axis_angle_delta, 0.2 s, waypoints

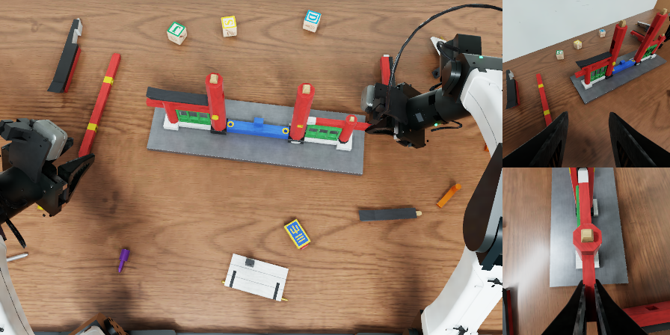R 395 -196 90, 7 61 -79, 99 -11 0, 10. L 288 293 219, 70 -51 -50, -59 -81 0, 44. Camera 31 37 885, 33 -1 -94, 1 -100 1

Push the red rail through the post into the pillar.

right position: 0.1 1.5 0.2; rotation: 0.99 0.13 0.01 0.5; gripper: 0.8
left position: 0.0 0.0 0.0; gripper: 4.4
